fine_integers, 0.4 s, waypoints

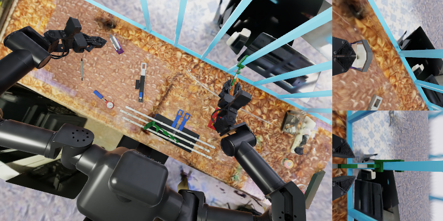R 568 -192 195, 82 6 -57, 8 -100 0, 33. L 418 488 141, 55 -35 -76, -54 -84 0, 0. Camera 295 32 996, -1 -1 -100, 52 -86 0
56836,-19209,19548,-27512,-1077,-14419,3332,41850,48790,14092,26612,-7824,9880,0

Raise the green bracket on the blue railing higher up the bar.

57506,-19132,19089,-27514,-1059,-14385,3176,41849,48784,14092,26608,-7824,9889,0
